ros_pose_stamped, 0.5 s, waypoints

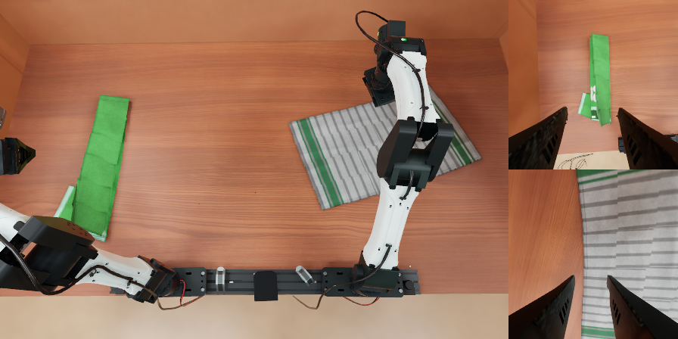R 502 -330 83, 13 -20 -97, -95 -30 -7, 45. L 257 513 288, 45 -4 -89, -7 -100 1, 62. Camera 12 12 890, 32 1 -95, 0 -100 -1
right_pose: {position: {x: 0.5017, y: -0.3305, z: 0.0834}, orientation: {x: 0.797, y: -0.592, z: 0.112, w: 0.040}}
right_gripper: {position: 0.0450}
left_pose: {position: {x: 0.2569, y: 0.5128, z: 0.2880}, orientation: {x: 0.972, y: -0.033, z: 0.232, w: 0.014}}
left_gripper: {position: 0.0623}

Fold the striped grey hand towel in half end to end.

right_pose: {position: {x: 0.5172, y: -0.2979, z: 0.0826}, orientation: {x: 0.795, y: -0.597, z: 0.107, w: 0.032}}
right_gripper: {position: 0.0461}
left_pose: {position: {x: 0.2569, y: 0.5128, z: 0.2880}, orientation: {x: 0.972, y: -0.034, z: 0.231, w: 0.013}}
left_gripper: {position: 0.0620}
